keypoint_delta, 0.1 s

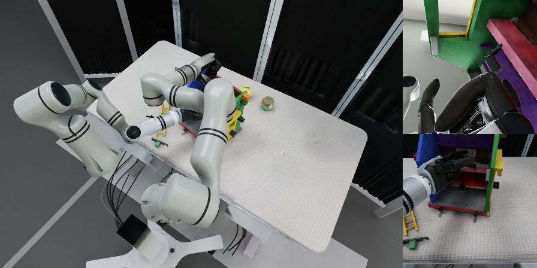R 51 698 685, 37 92 -9, 25 0 97, 20, tips -15 98 108, -32 117 133, -29 87 77, -41 86 60, -60 81 54. L 35 783 633, 80 -55 -23, 40 22 89, 96, tips 24 71 132, 41 154 140, 36 84 80, 48 85 63, 64 81 53. Camera 976, 0 83 55, 100 0 0

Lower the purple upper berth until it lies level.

R500500500505500520495500480m500500500 L500500500502501505498499495t500501500i500499500l500500500
